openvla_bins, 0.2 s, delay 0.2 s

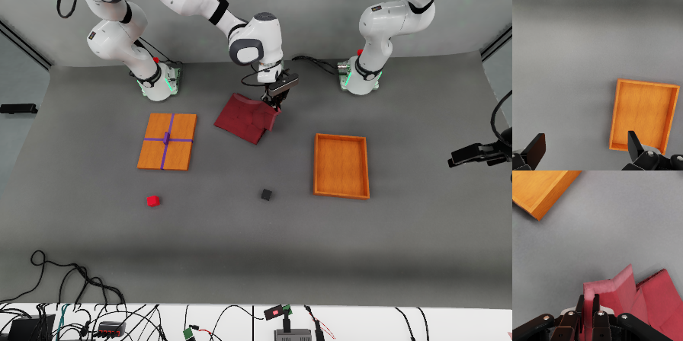R 93 -275 946, 19 57 80, -86 49 -15, 12. L 535 -18 545, 6 29 96, -100 4 5, 89. Camera 941, -4 -34 -94

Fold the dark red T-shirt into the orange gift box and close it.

111 125 94 124 131 128 1 128 128 128 128 128 128 255
